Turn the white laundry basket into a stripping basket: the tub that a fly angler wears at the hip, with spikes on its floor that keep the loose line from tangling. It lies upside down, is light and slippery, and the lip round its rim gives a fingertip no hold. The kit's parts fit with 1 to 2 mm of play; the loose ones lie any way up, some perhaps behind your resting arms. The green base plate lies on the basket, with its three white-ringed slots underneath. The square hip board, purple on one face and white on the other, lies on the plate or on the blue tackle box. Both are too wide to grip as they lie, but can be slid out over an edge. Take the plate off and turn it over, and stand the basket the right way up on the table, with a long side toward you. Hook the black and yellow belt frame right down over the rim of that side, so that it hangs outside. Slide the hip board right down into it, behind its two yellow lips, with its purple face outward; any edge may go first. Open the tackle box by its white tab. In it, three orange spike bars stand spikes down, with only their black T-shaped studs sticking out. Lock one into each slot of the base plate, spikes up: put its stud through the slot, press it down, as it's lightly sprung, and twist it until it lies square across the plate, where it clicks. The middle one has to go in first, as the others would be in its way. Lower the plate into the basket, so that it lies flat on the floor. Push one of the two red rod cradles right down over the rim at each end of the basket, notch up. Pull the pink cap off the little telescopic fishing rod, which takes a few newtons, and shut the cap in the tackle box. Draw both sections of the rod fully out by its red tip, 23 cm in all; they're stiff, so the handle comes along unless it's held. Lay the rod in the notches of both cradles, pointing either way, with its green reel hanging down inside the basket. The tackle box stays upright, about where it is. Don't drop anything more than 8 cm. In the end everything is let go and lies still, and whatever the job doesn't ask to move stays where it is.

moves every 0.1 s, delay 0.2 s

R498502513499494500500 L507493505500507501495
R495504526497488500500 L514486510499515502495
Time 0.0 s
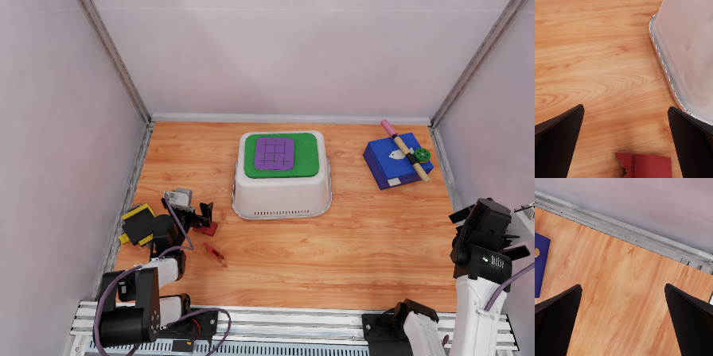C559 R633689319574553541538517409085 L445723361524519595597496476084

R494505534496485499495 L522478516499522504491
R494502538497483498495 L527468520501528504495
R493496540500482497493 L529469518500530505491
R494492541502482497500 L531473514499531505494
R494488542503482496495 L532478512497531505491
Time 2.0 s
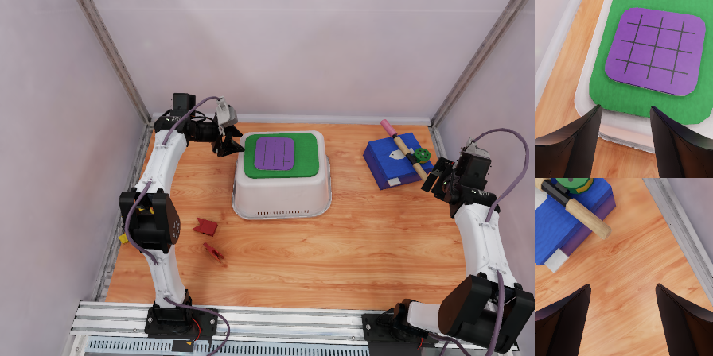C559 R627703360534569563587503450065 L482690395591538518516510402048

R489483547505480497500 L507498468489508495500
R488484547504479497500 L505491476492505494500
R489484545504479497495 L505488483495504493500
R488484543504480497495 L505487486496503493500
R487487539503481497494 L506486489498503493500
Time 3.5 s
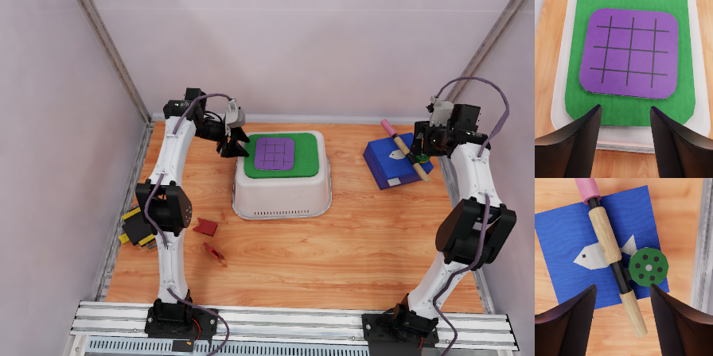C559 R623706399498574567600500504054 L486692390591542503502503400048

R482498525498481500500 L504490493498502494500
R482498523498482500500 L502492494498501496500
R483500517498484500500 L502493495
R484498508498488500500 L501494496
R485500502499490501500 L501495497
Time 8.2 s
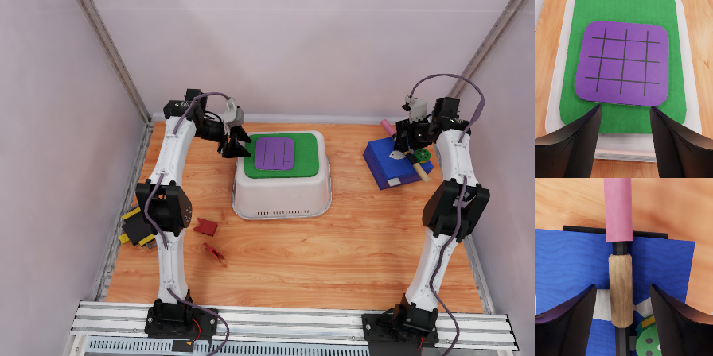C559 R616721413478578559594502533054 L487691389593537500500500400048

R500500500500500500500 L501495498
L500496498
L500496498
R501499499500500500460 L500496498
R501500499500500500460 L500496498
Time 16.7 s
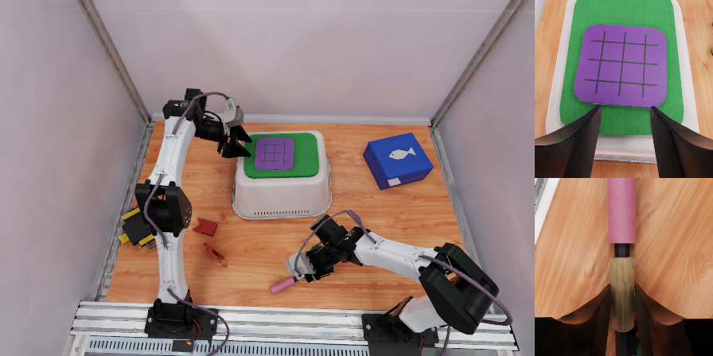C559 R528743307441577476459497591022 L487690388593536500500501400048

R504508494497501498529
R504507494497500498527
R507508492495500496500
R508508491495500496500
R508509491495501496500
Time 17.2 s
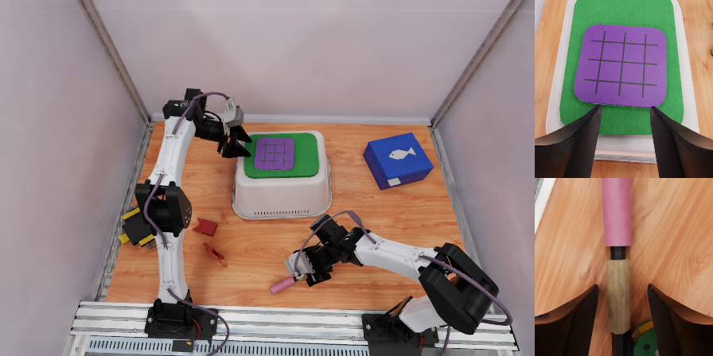C559 R527743308440576478460495591050 L487690388593536500500501400048

R508509491495501496500
R508495491495501496500
R508483491495500496500
R508466491495500496500
R506450493496500497500
R508448506503501501500
R515456513507501502500
R521474516508501501500
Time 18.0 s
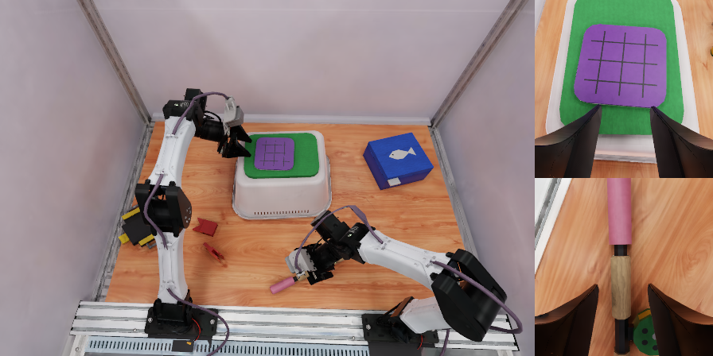C559 R527734308440576478460495591050 L487690388593536500500501400048

R522484521509501501500
R518487523512500502500
R516487526514500503500
R516486527515500504500
R516487528516500504500
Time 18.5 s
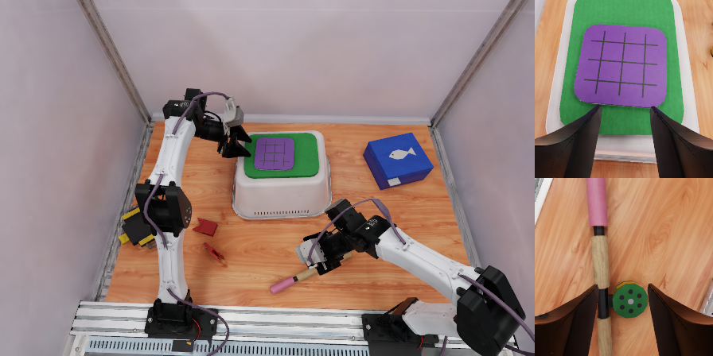C559 R531725315435575488462482591050 L487690388593536500500501400048

R515489528516500504495
R514491526516499504495
R514493524515499504495
R513494523514499504500
R513493524514499505500
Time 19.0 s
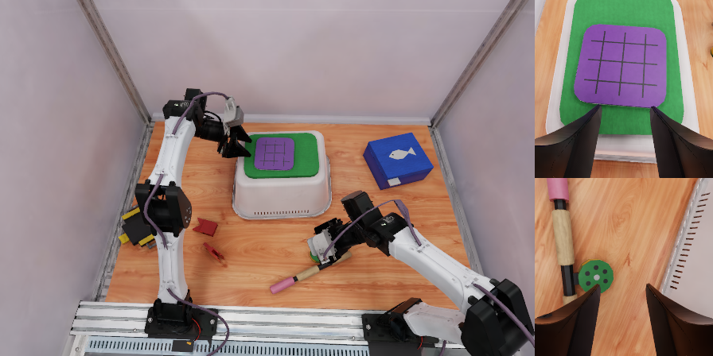C559 R536719326430571503465462586045 L487690388593536500500501400048

R512491524514499506500
R512489525515499507500
R511488525516498508500
R510487525516498508500
R509487524516497508500
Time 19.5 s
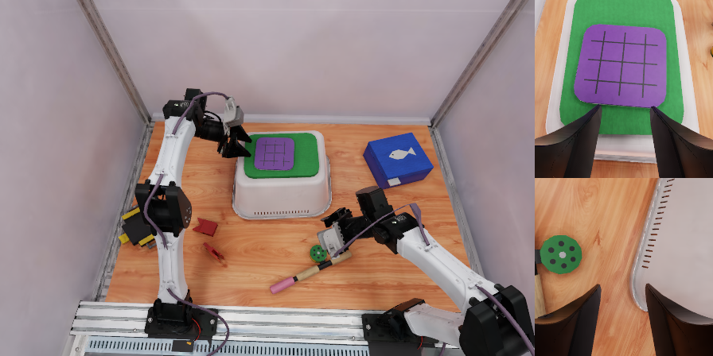C559 R541717335427566516468446578045 L487690388593536500500501400048

R508487523515497507495
R508488522514498507495
R508490522514498507500
R508492522514498507500
R509492524514498507500
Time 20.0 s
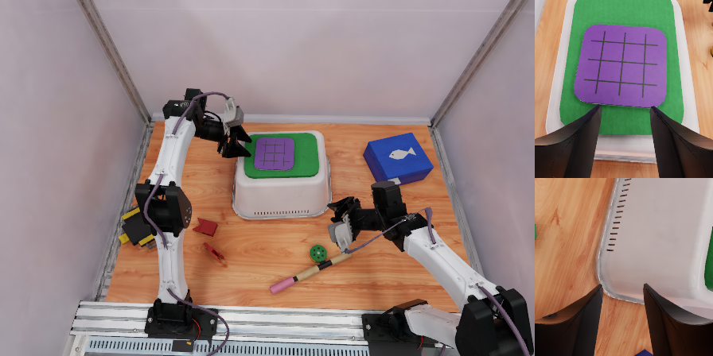C559 R546712345422556528473429565040 L487690388593536500500501400048

R509492526514498507500
R510491527515498507500
R510491526515498507500
R509491524515498507495
R509491523514498507495
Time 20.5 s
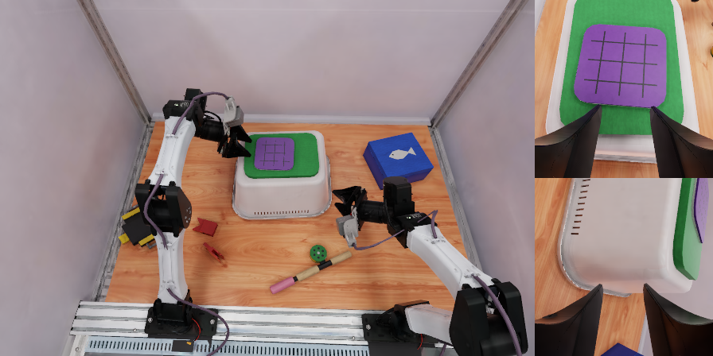C559 R549708355418544537479417551040 L487690388593536500500501400048

R509491523514498507500
R510491523514499507500
R511491524514499507500
R512490525515499507500
R512489526515499507500
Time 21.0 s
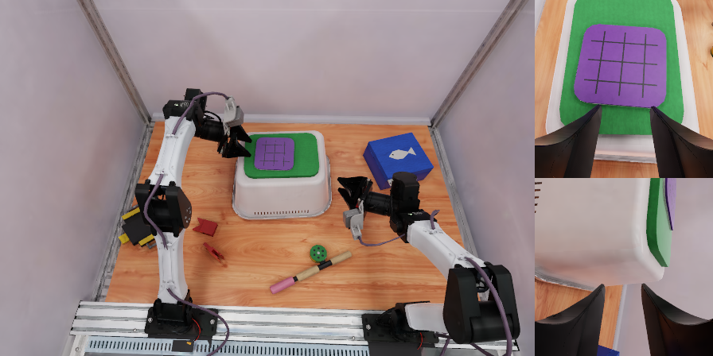C559 R553704364415530543485407535036 L487690388593536500500501400048

R512488527515499508500
R512488525515500508500
R512486525514500508500
R512485524514500508500
R512484525514500507500
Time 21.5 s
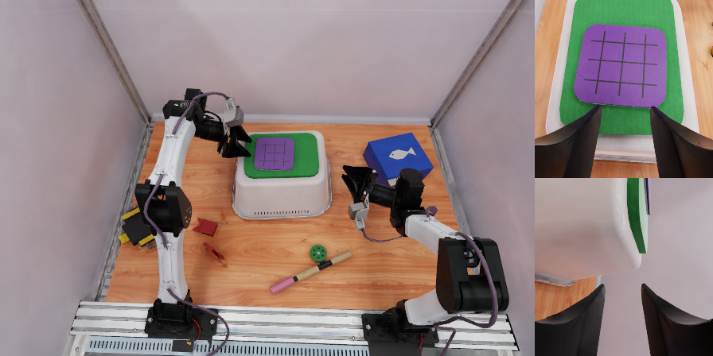C559 R557702374413515547492402517036 L487690388593536500500501400048

R504483525512501506500
R497482524510501505500
R493481522507502504500
R493486517504502503500
R493492515501503502500
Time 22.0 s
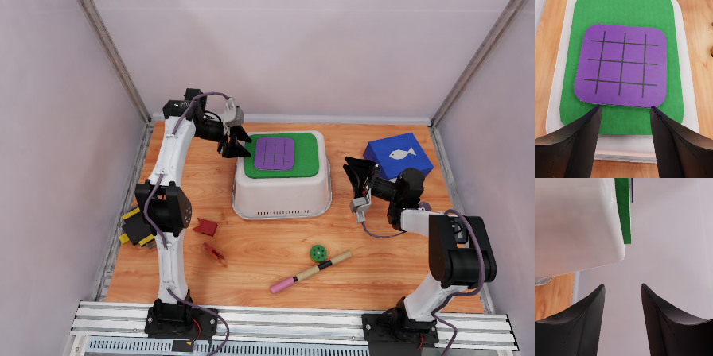C559 R558700381412503547498400503036 L487690388593536500500501400048

R496496515499504502500
R497499516498504502500
R496500516498504502500
R497500516498505501500
R496500516498505501500
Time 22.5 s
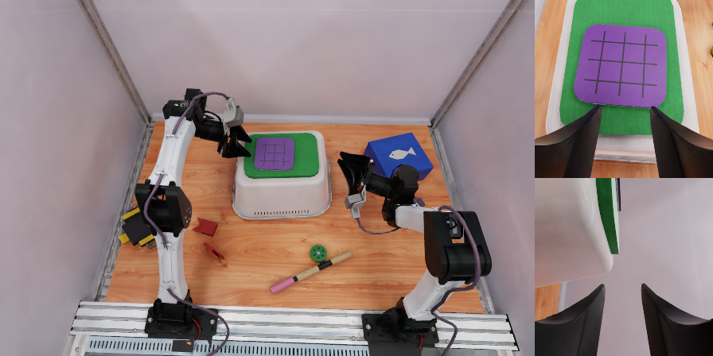C559 R554697382411500545499400498036 L487690388593536500500501400048

R499499515498505501500
R502501514497505501500
R504503513497505501500
R504503512497504501500
R504503511497504501500
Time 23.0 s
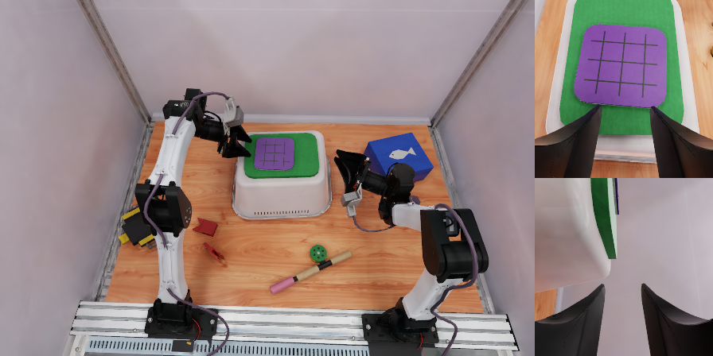C559 R552697384411500545499400497036 L487690388593536500500501400048

R504502511497504501500
R504501511497504501500
R504501511497504501500
R504501511497504501500
R504501511497504501500
R504501511497504501500
R504502510497504501500
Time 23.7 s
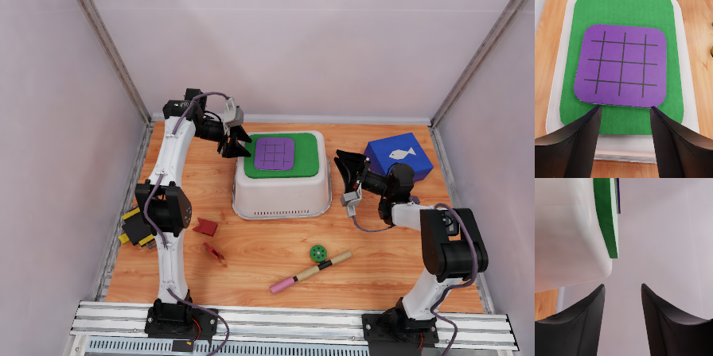C559 R552697384411500545499400498036 L487690388593536500500501400048

R503504506497503501500
R502505503497502501500
R501504501
R501503501
R501503500
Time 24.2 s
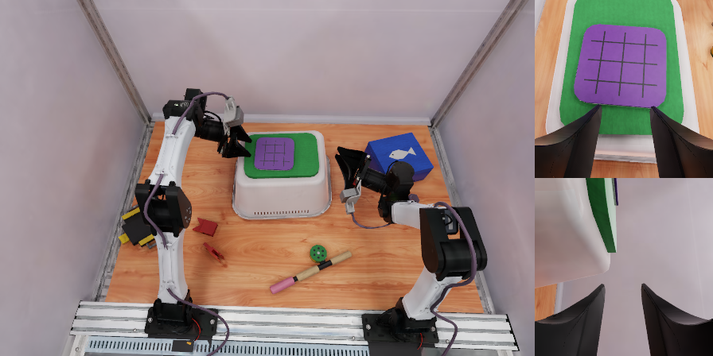C559 R553696386412499548500400498036 L487690388593536500500501400048

R500503500
R500503500
R500503500
R500503500
R500503500
R500502500
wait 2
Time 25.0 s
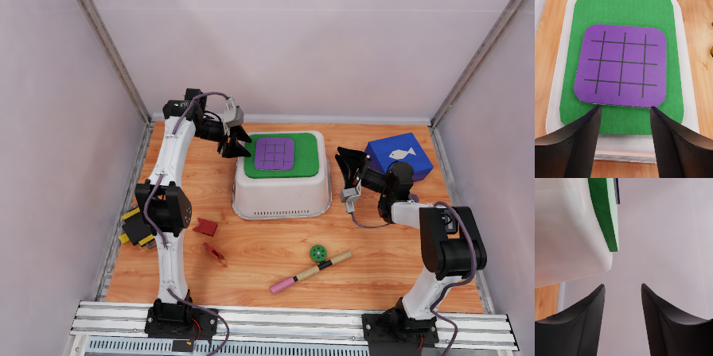C559 R553697387413500549500400500036 L487690388593536500500501400048

hold
L500503501
L500506501
L500507501
L500508503
L500505504503501500500
L501503505504501500500
L501504505504501500500
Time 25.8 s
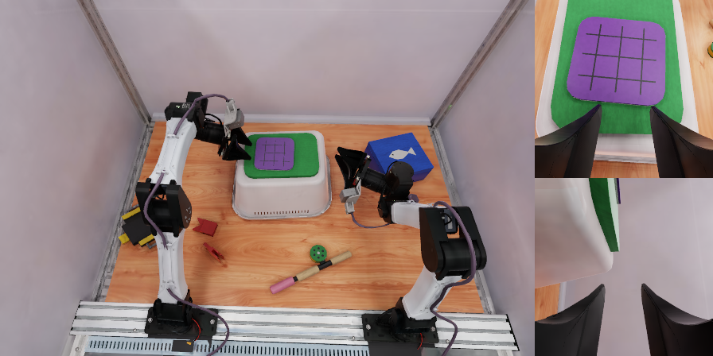C559 R553697387413500549500400500036 L487693388593536499500497400048

L501507505504501500500
L500509505504501500500
L500510505504501500500
L500508505504501500500
L500506505505501500500
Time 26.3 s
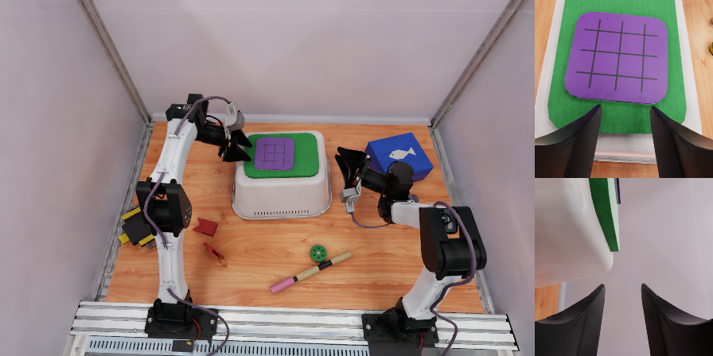C559 R553697387413500549500400500036 L487695388593537498499497400048

L500507505505501500500
L500508505504501500500
L500506505505500500500
L499506505504500500500
L498509504504500500500
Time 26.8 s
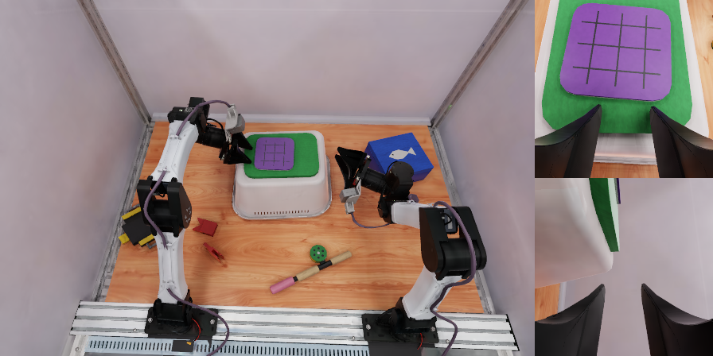C559 R553697387413500549500400500036 L487698388593536498499497400048

L498510504
L500500500500500500500
L500500500500500500500
hold
hold
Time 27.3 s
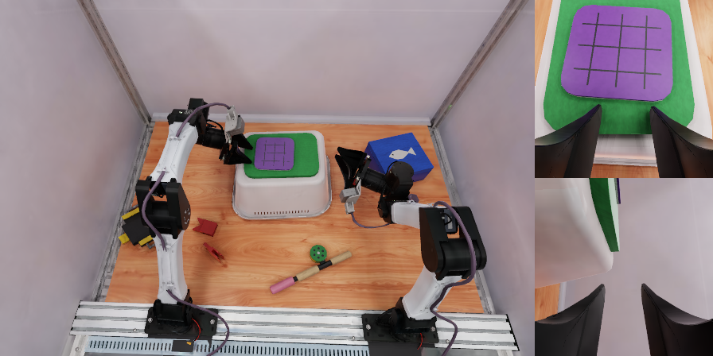C559 R553697387413500549500400500036 L488698388593536499499500400048

R496500502500500500494 L508500501
R492499504500500500494 L515499501
R489499507500500500491 L521499502
R488498510500500500495 L527499502
R493498510 L529499503
R497498509 L528499505
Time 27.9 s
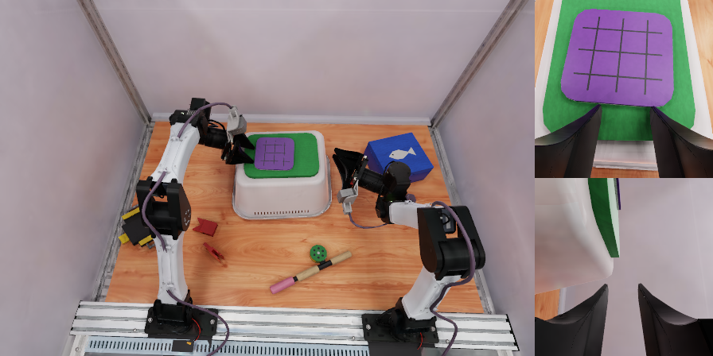C559 R550697387412500548500400500028 L490698388594535499499499400048

R501499506 L519499506
R501500506 L516500507502498502500
R500500505 L514500507503498503500
R500500505 L514500506503498503500
R500499505 L512500505503499503500
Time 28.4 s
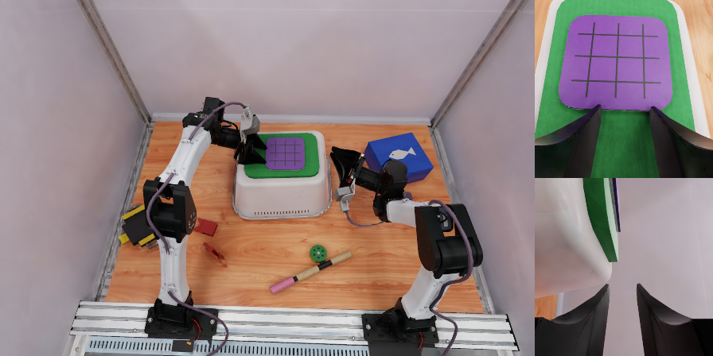C559 R549697388412499548501400499026 L499698387594534497497498400048

R500499505 L511500505503498503500
R500499505 L510500505502498503500
R500499505 L510500506502498503500
R500499505 L512500505503498502500
R500500504 L512500506503498502500
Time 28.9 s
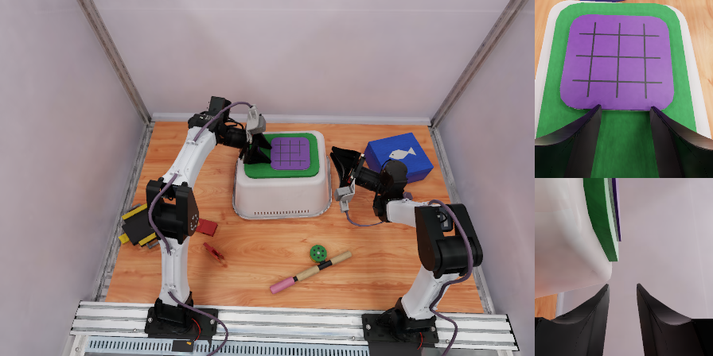C559 R549697388412499548501400499026 L503698388594534497497499400048

R501501503 L509500506503498502500
R501502501 L506500506503498502500
L503500506503498502500
L502500506503498502500
L502500505503499502500
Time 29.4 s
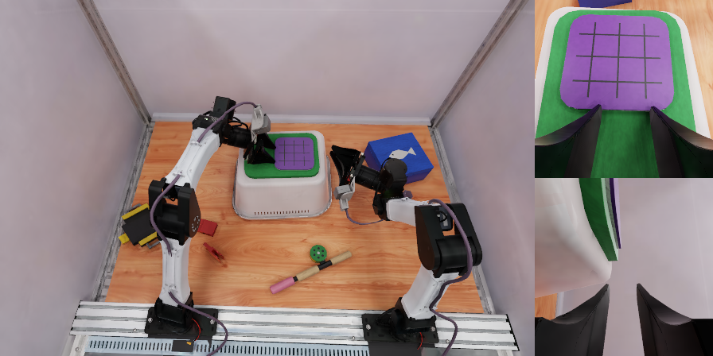C559 R549697389412500548500400500026 L506697388594534497497499400048

L502500505503499502500
L502500505503499502500
L501500505503499502500
L501500505503499502500
L502500505503499502500
L502500505503499502500
L501500505503499502500
L502500505503499502500
L502500505503499502500
L502500505503499502500
L501500505503499502500
L501500505503499502500
L501500505503499502500
L501500505503499502500
L502500505503499502500
L501500505503499502500
L501500505503499502500
L502500505503499502500
L501500505503499502500
L501500505503499502500
L508500505503499502500
L515499506503499502500
L522499506503499502500
L526498506503499502500
L527498507503498501500
L525498510502497501500
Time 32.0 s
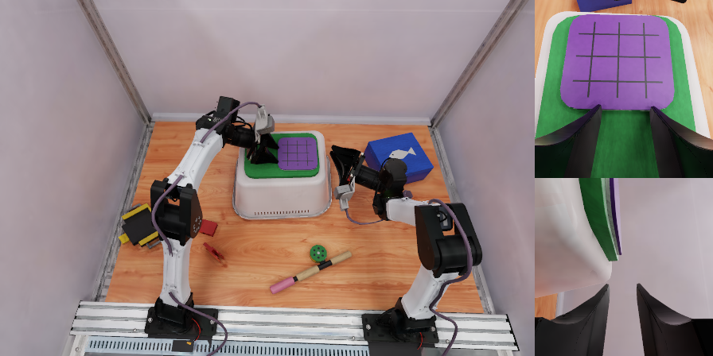C559 R549697389412500548500400500026 L509697387594535497497499400048

L517499511502497501500
L515500512502497501500
L514501512503497501500
L515502513503497501500
L513504512502498501500
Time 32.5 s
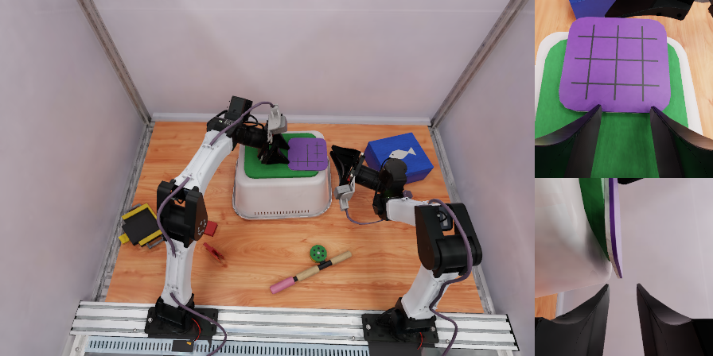C559 R549697389412500548500400500026 L516696386593535497497499400048

L512505512502498500500
L510506513502498500500
L511510513
L513511512
L512511512
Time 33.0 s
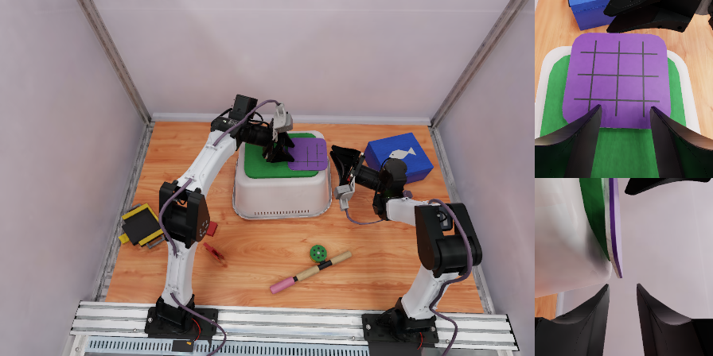C559 R549697389412500548500400500026 L520694386594535497497501400048

L509511513
L506510513501497501500
L504509514502497501500
L504509513502497501500
L504510512
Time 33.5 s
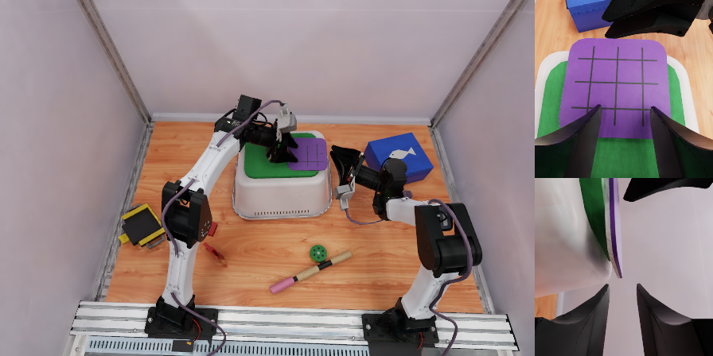C559 R549697389412500548500400500026 L522694386594535497497500400048

L504510512
L504510511
L503510511
L503510510
L503510510
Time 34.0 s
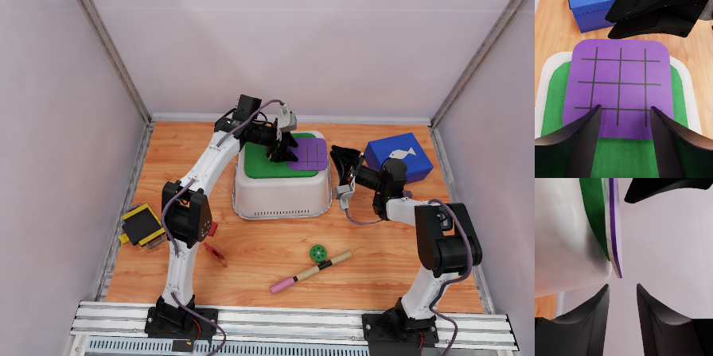C559 R549697389412500548500400500026 L522694387594535498497501400048

L503510510
L503511510
L503511510
L503510509
L503511508
L503511508
L503511508
L503511507
